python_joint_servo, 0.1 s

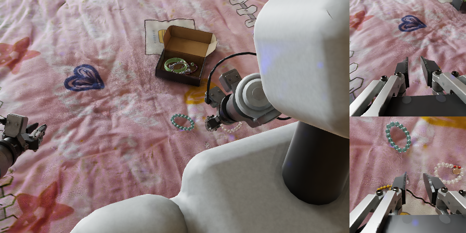R joints 22 49 -86 125 131 -4 64, 377 -62 83, 35 10 -93, 25 -97 -1, 30. L joints -17 -1 83 -98 -72 0 17, 498 387 134, 68 -39 -62, -51 -86 0, 19. Camera -133 220 1021, 51 -17 -84, -33 -94 -1
right.servo_j([0.385, 0.849, -1.493, 2.179, 2.287, -0.074, 1.110])
right.gripper.move(0.030)
left.servo_j([-0.301, -0.021, 1.451, -1.707, -1.265, -0.003, 0.298])
left.gripper.move(0.019)

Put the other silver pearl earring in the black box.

right.servo_j([0.351, 0.843, -1.488, 2.236, 2.268, -0.046, 1.154])
left.gripper.move(0.021)
